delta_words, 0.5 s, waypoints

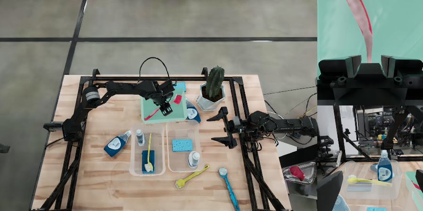R 229 832 273, -99 -3 -11, -11 4 99, 80. L 31 1017 483, 33 94 13, -45 3 89, 36. Camera 1043, 0 91 42, 100 0 0

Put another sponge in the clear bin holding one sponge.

R right 0 L right 33 up 113 away 61 tipnear 18 ccw 28 tipright 17 open 1
